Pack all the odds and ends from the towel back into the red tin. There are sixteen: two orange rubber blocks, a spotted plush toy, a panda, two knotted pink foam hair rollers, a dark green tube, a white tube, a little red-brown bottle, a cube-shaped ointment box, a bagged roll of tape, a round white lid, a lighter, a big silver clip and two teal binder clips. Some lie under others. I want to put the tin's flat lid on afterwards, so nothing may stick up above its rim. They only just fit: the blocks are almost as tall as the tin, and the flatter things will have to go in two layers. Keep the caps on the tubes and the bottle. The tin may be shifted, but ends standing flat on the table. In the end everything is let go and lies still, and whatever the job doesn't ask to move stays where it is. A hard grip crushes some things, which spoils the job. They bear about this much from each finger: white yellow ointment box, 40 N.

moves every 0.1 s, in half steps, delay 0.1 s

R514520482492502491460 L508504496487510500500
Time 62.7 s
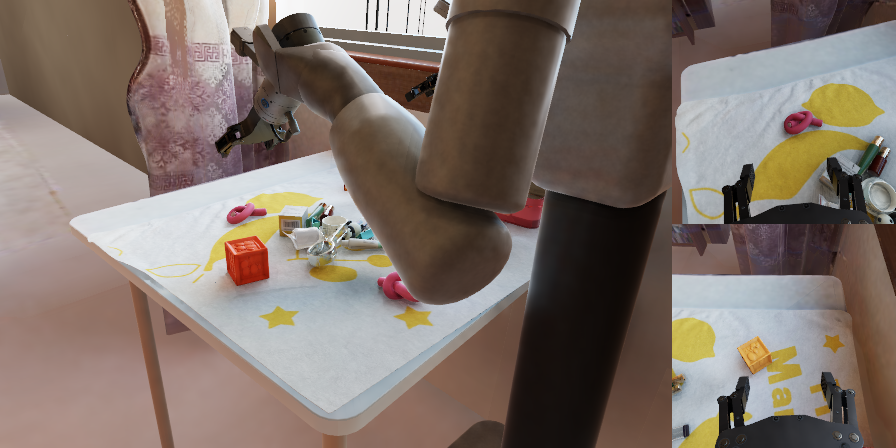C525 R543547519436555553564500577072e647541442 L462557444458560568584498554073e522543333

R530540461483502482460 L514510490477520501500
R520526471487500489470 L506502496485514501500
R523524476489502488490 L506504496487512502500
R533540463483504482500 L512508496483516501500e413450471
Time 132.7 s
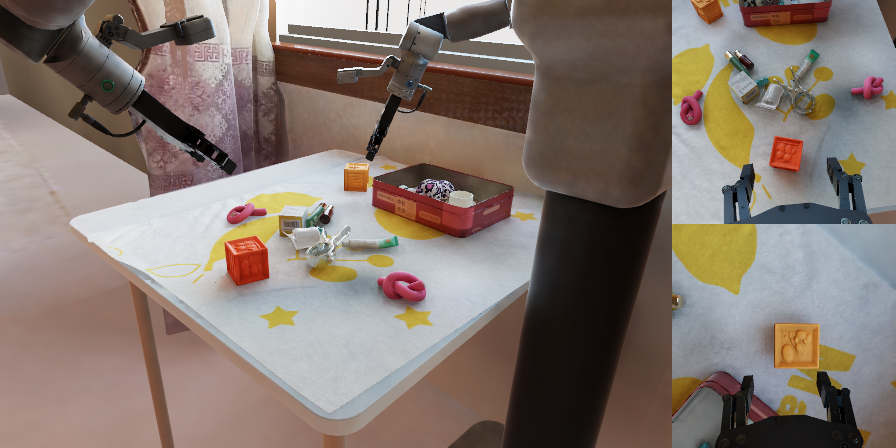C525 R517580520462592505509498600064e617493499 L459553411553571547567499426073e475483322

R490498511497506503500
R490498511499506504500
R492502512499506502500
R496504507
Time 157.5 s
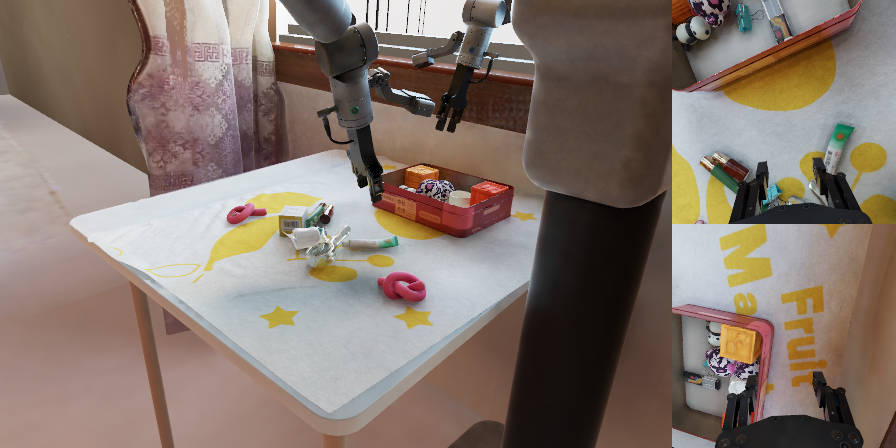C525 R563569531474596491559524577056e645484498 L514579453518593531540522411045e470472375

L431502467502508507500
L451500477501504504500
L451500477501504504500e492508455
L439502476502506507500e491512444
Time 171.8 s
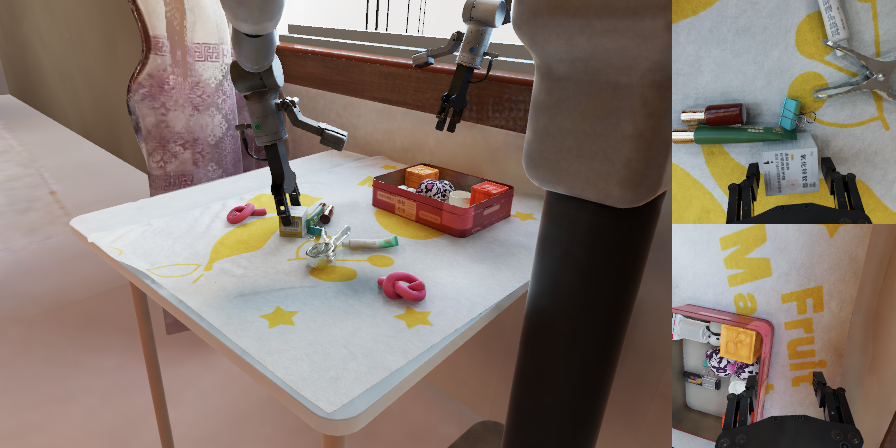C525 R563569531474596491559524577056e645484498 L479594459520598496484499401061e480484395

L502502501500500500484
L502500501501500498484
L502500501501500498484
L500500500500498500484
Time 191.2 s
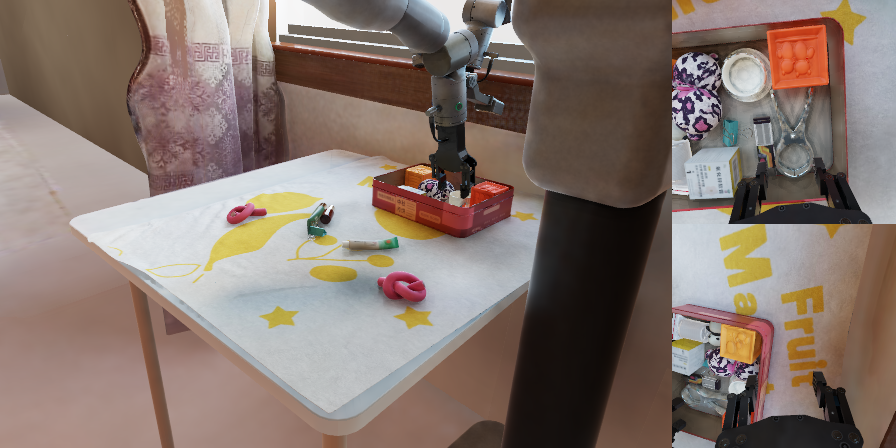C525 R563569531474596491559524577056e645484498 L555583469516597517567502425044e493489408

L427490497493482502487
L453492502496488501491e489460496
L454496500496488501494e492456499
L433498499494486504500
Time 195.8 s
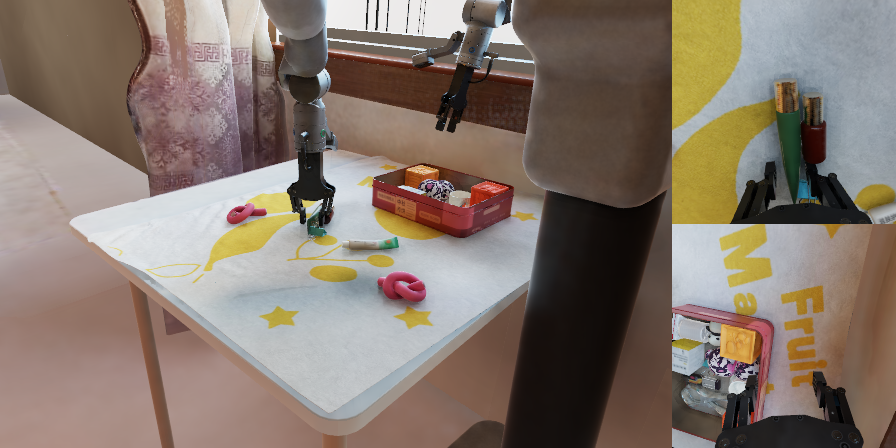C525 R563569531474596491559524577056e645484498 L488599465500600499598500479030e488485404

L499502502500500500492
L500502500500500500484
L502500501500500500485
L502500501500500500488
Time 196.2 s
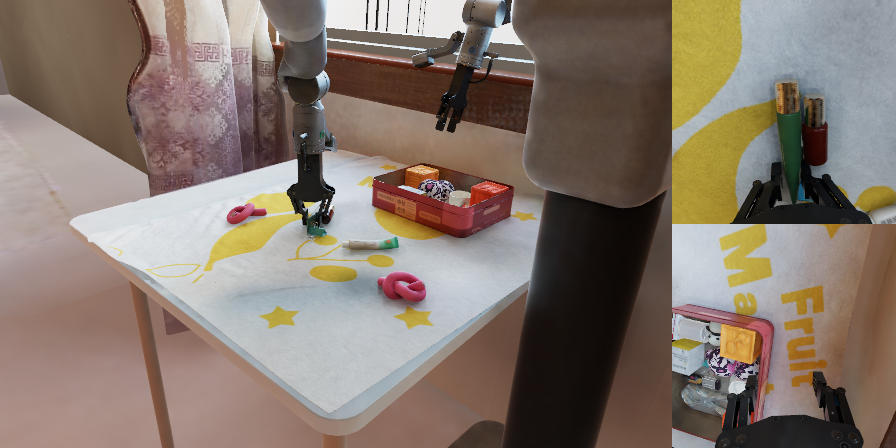C525 R563569531474596491559524577056e645484498 L488600465501600499598499479017e488485404

L502500501500500500490
L502500501500500500494
L502500501500500500494
L503472499500500500494
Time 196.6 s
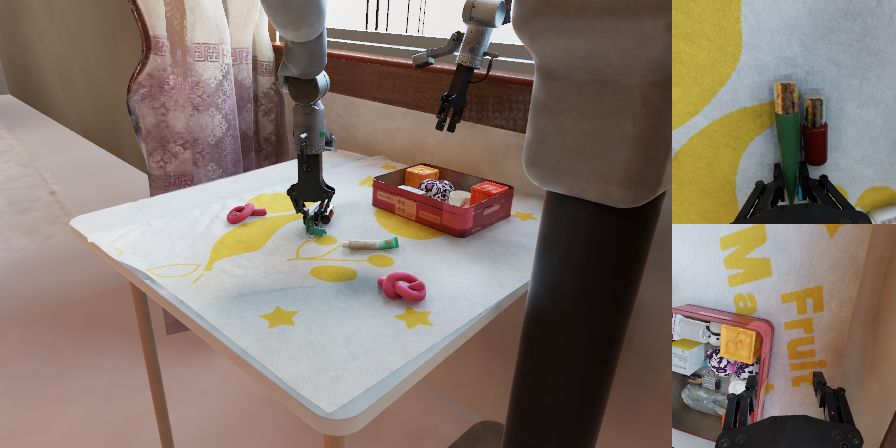C525 R563569531474596491559524577056e645484498 L488600465500600500598499479014e487485404

L503444499
L510412508504514495490
L524396510507528492490
L544426514508528494490
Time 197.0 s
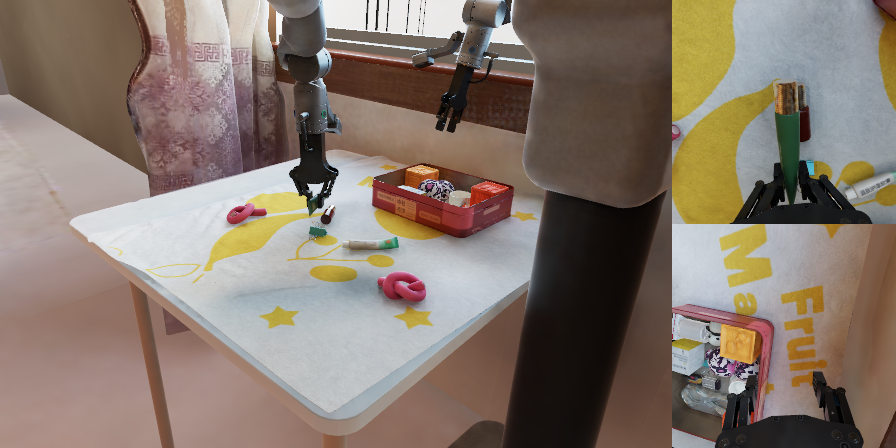C525 R563569531474596491559524577056e645484498 L491588465503600500596497472014e485478402

L558464515508524496490
L572484513504524495490
L551488512503516497490
L553494513506516496490
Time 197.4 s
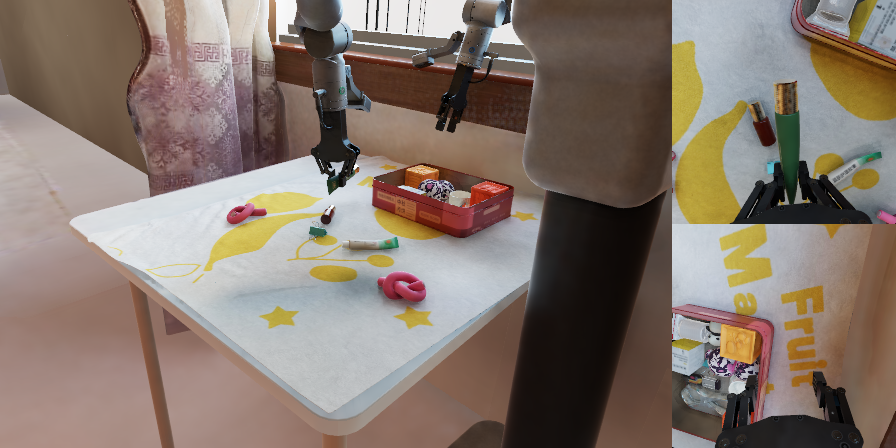C525 R563569531474596491559524577056e645484498 L502580468507600503590495457014e486470402

L563496514506520496490
L575496514506524496490
L553496511505516497490
L551498510506516496490
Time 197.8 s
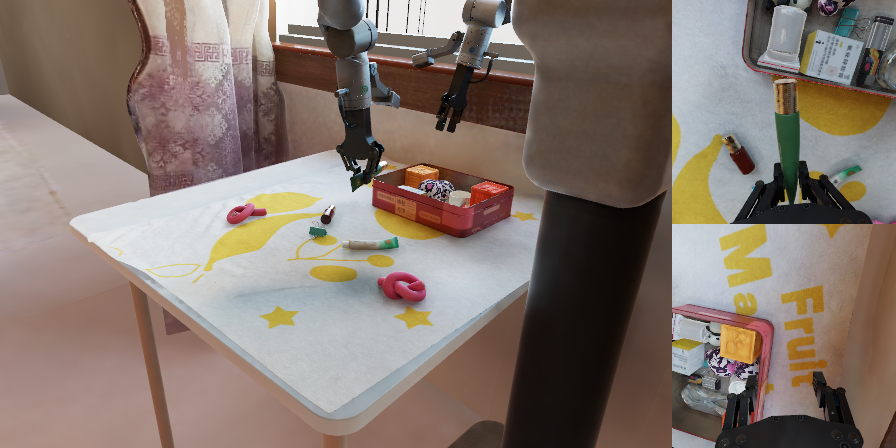C525 R563569531474596491559524577056e645484498 L515580470511599505583494444014e488470405

L563498514508520496490
L575498514506522496490
L554500509504516495490
L554500509506516496490e506518506
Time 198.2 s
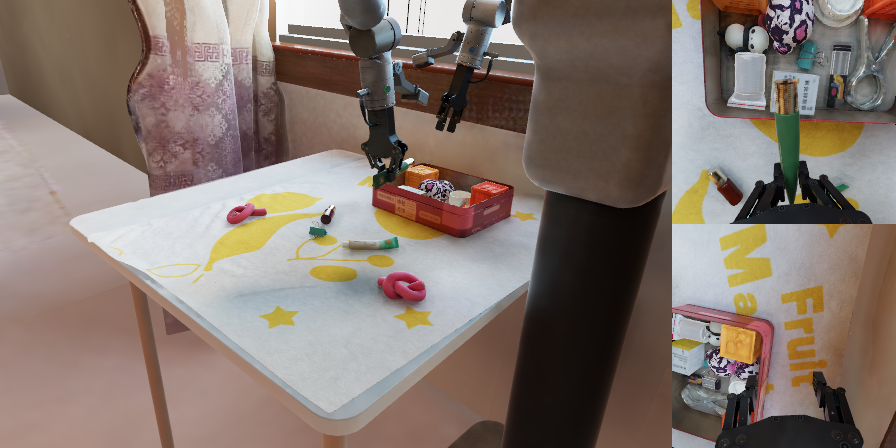C525 R563569531474596491559524577056e645484498 L526580473514599508575495435014e491470408

L563500512508520496490e508522509
L578500511506522494490
L556500508505516497490
L546500507505514497490
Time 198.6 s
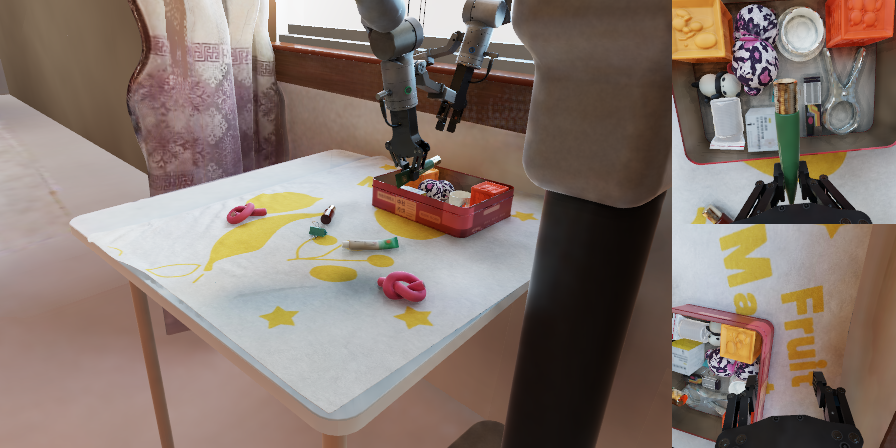C525 R563569531474596491559524577056e645484498 L539580475518598510565496424014e494474410

L542500507505514497490e504520506
L541498505503512497490e503524503
L535500503503508497490
L526500504503506499490
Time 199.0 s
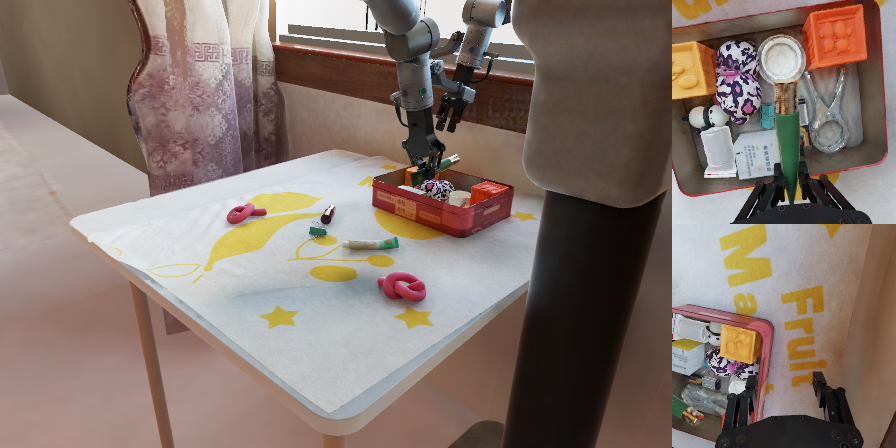C525 R563569531474596491559524577056e645484498 L546580477520597512559498419014e495476411

L522500503503506499490
L518498504503506499490
L516498503e498518499
L516498503503504499490e499522497
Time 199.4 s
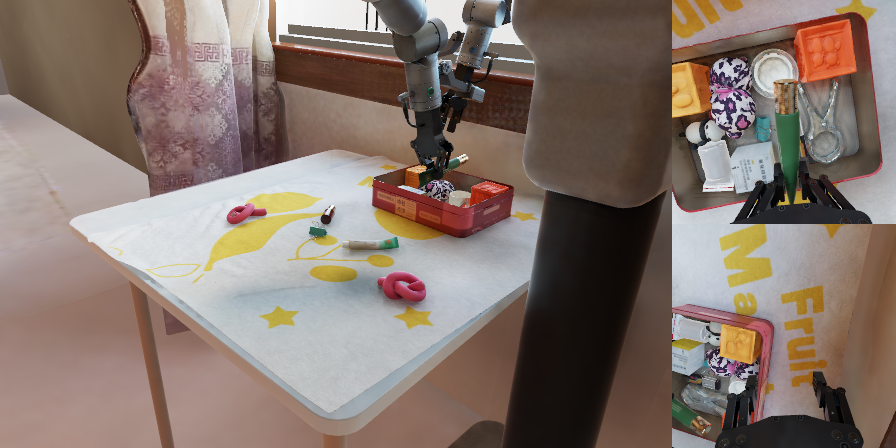C525 R563569531474596491559524577056e645484498 L549580477520597513556499417014e496477412

L518500502501504496490
L512500502
L506500502
hold
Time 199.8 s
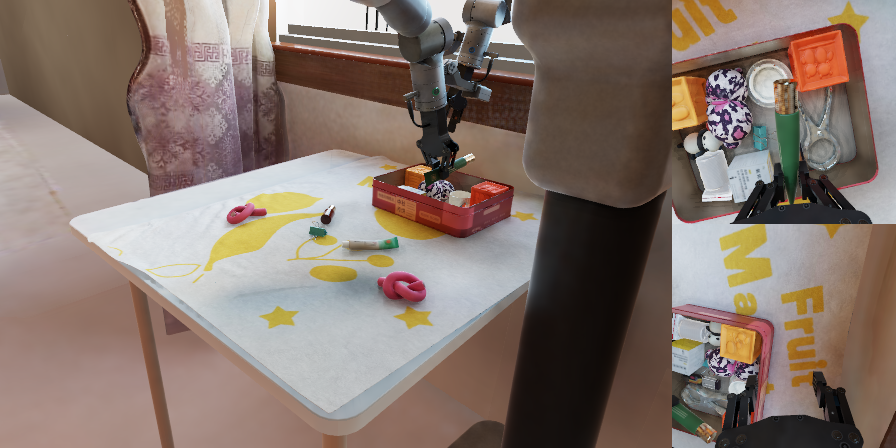C525 R563569531474596491559524577056e645484498 L552580478522597513555499416014e497479413

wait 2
L501522503500508500490
L501542504500514500490
L500542500500512500490
L498532499e501536496
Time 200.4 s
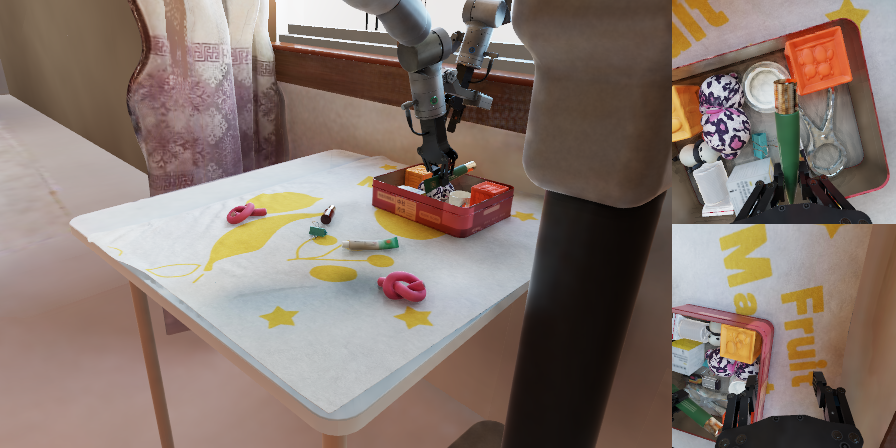C525 R563569531474596491559524577056e645484498 L552585478523597512549499413014e498481414

L499528497e498542493
L503520497
L503516499
L500516500
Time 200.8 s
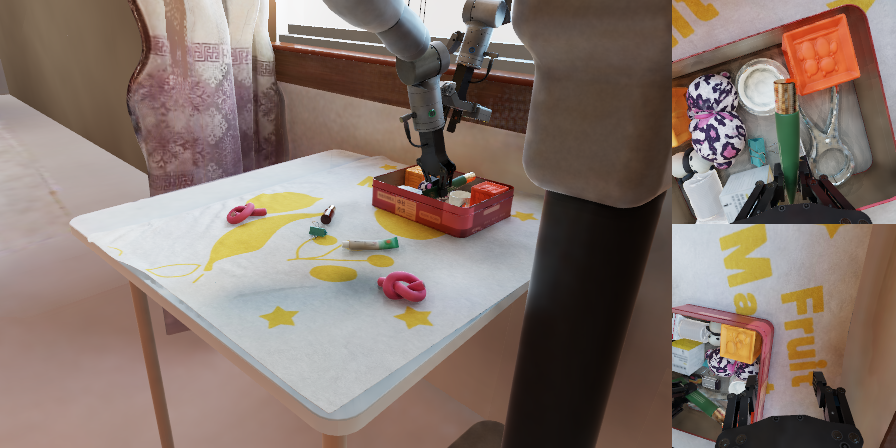C525 R563569531474596491559524577056e645484498 L552590478523597512548499412014e499487413

L501518498
L498512499e498526493
L499510502e498528493
L502512501
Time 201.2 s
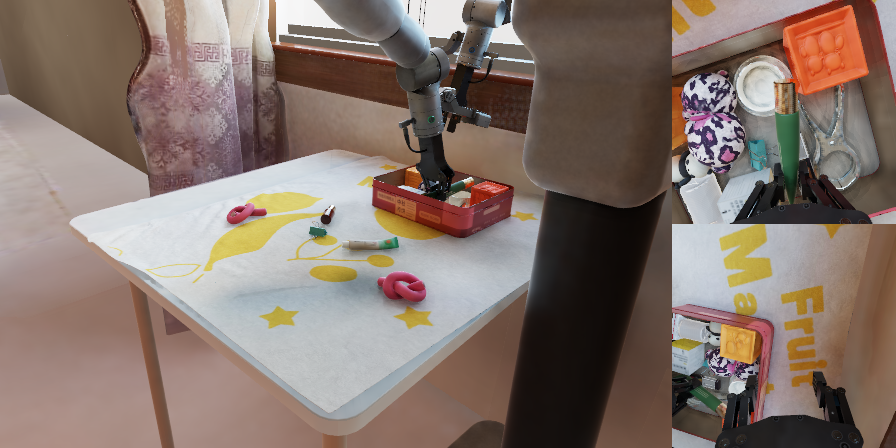C525 R563569531474596491559524577056e645484498 L552592478522597512547500412014e499490413

L497512501
L500508500500500500514
L501506498500500500507
Le499514496
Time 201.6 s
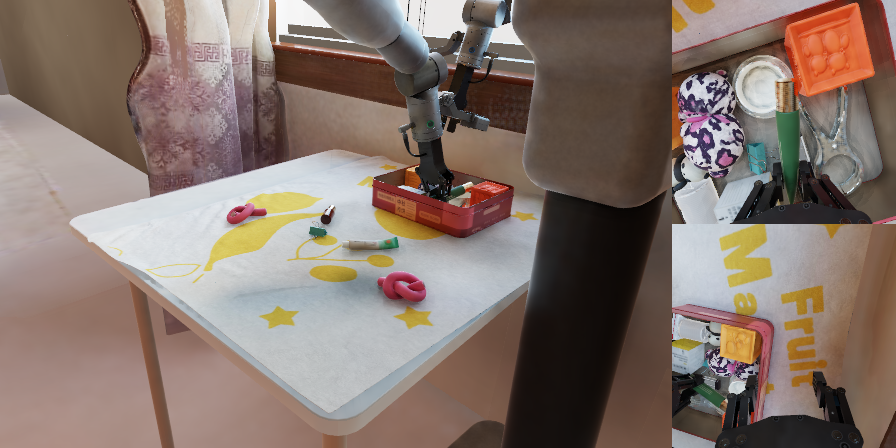C525 R563569531474596491559524577056e645484498 L552594479523597512548499412019e499492412

Le499514496
hold
hold
hold
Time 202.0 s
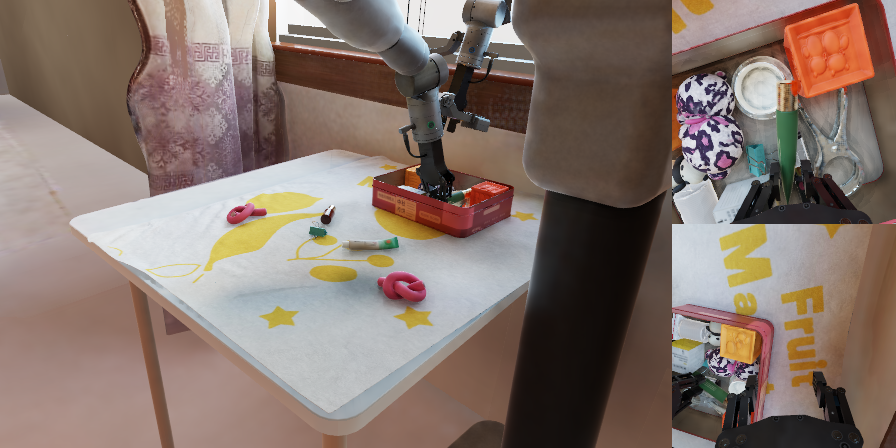C525 R563569531474596491559524577056e645484498 L552594479523597512548499412021e499493411

hold
L498478499
L500454500
L489434475500512500500
L478426446498526499500
L468452437498528499540
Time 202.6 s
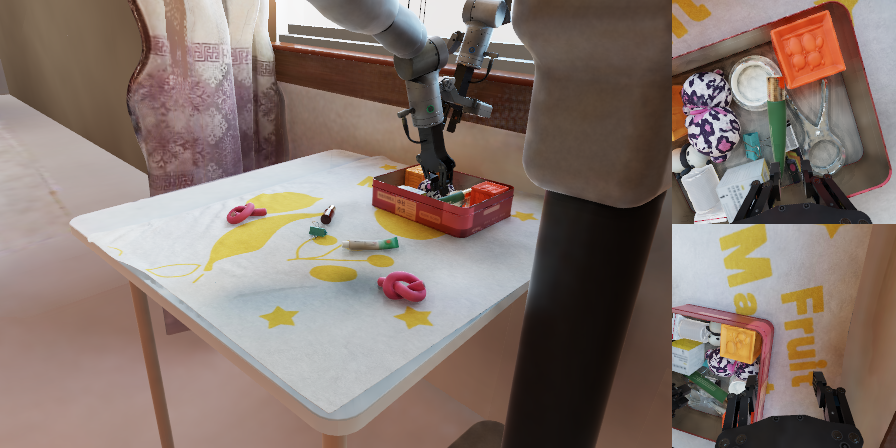C525 R563569531474596491559524577056e645484498 L551585474524597509543498410021e494488409

L469482435501524498540e452482455
L469496429499522497529e453494451
L485496449497514497510
L482498452499514497500
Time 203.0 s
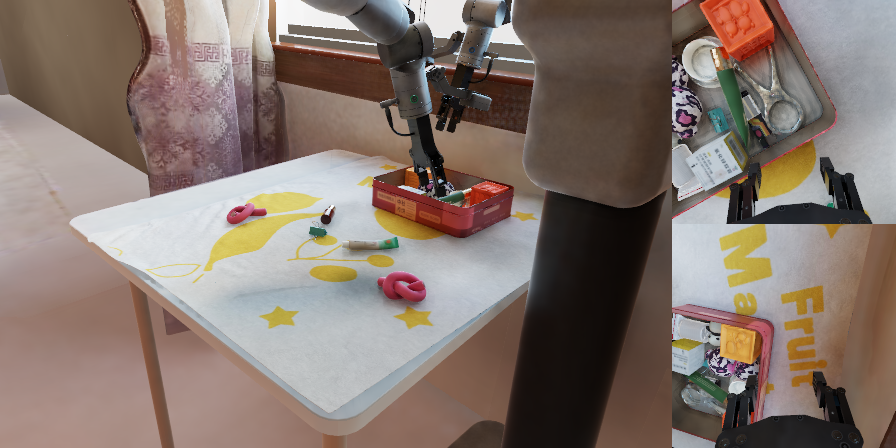C525 R563569531474596491559524577056e645484498 L545581462527596504527497404060e485482401

L475500441501520498500
L468502431499522497500
L481500449499516497500
L478500451499514497500
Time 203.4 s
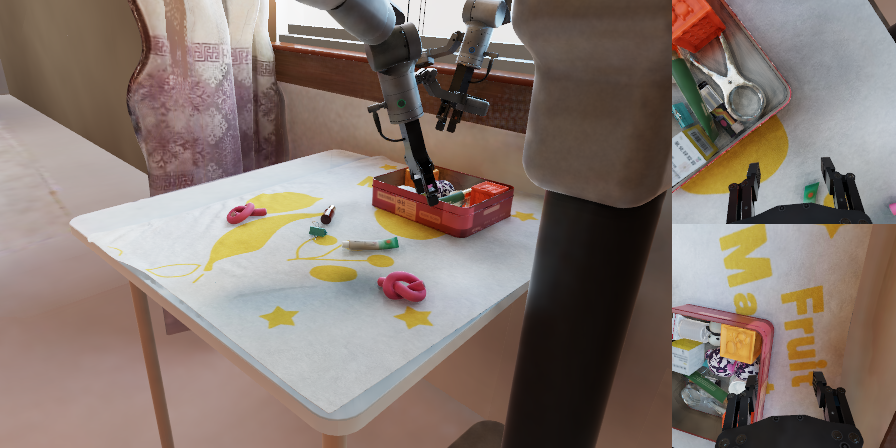C525 R563569531474596491559524577056e645484498 L540581450529596500514496401061e479479394

L476498439501520496500
L470500431499520497500
L479500449499514497500
L478500451499514497500e482496458
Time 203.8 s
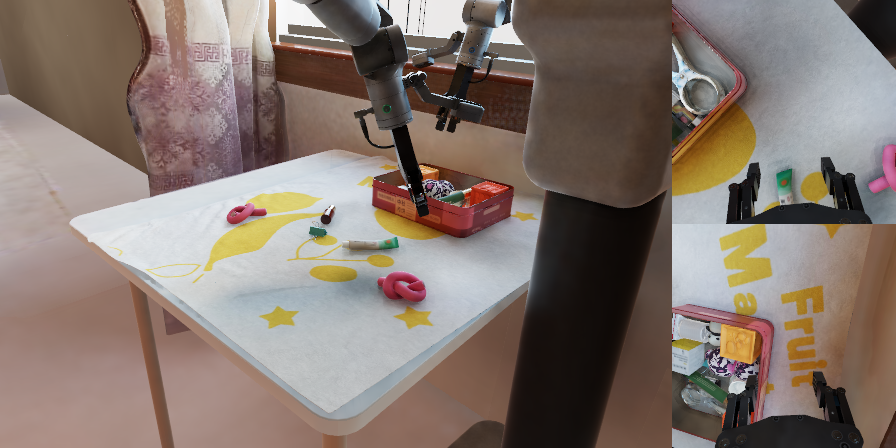C525 R563569531474596491559524577056e645484498 L535581439531595496501496400061e475475386

L476500439499520496500
L476500431500520494500
L481500449499514496500
L481500449499514496500
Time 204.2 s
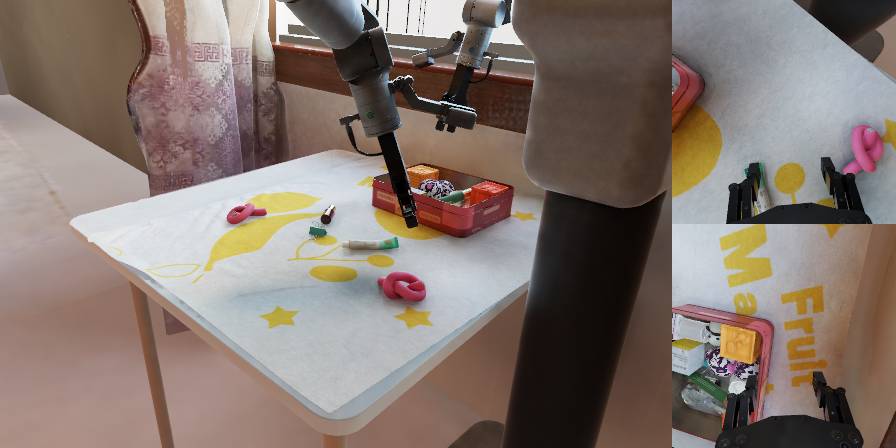C525 R563569531474596491559524577056e645484498 L531581427533594492488496401061e471474377

L476502439501518496500
L472502432499518496500
L481500449499514496500e490508448
L485506461501512496500e492516455
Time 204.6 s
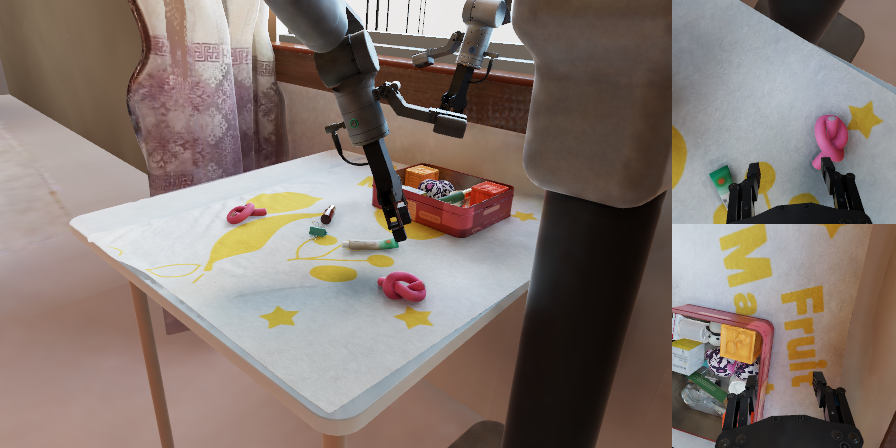C525 R563569531474596491559524577056e645484498 L526582416534593489476497403061e469472368

L492510466500510494500
L490510465499510496500
L490510472499508497500
L493508477499506497500e499518472
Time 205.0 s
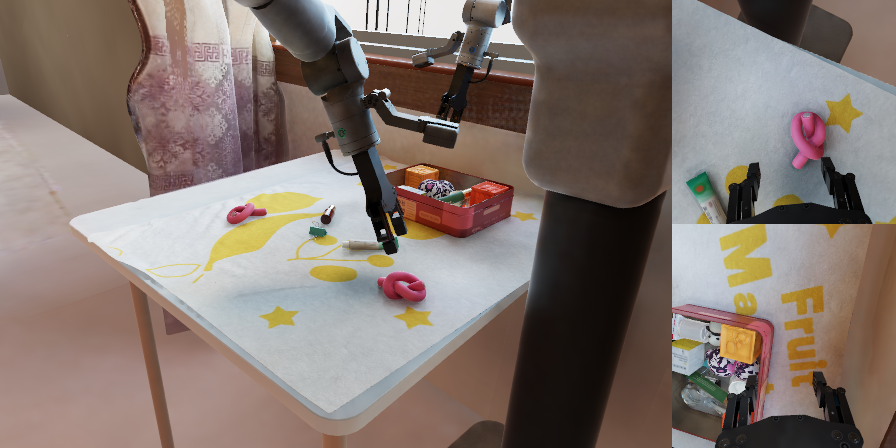C525 R563569531474596491559524577056e645484498 L523584409536592486468498405061e468475361

L493506483501506498500e499520472
L498504487
L498504487501504498500
L499504485
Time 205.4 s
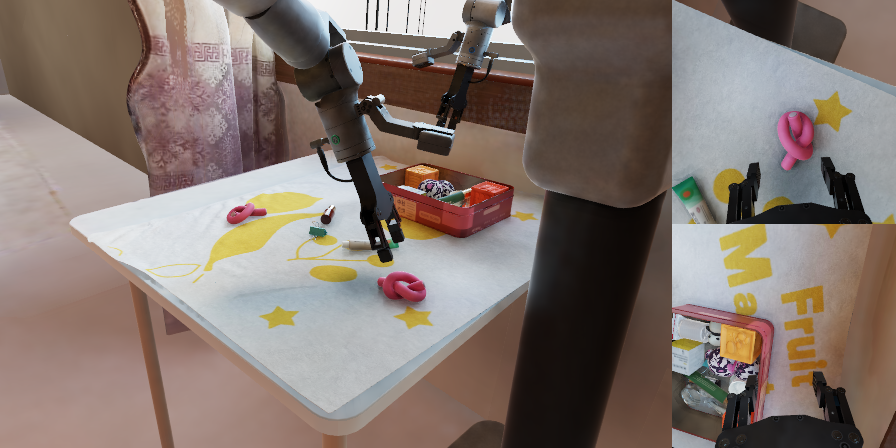C525 R563569531474596491559524577056e645484498 L521585406536592485465499406061e467477357

L498504487499504497500
L499502489
L497502495e500512487
Le499512489
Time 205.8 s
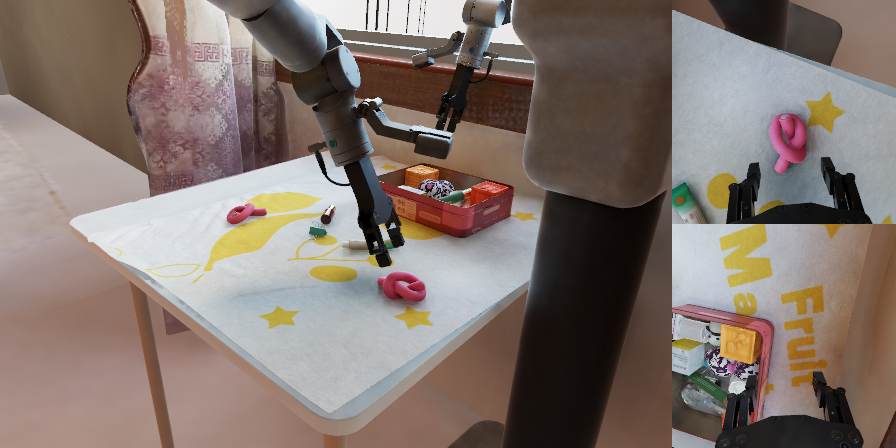C525 R563569531474596491559524577056e645484498 L521585404537592484463499407061e467477355

hold
hold
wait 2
L509522497
L519538494501502498500
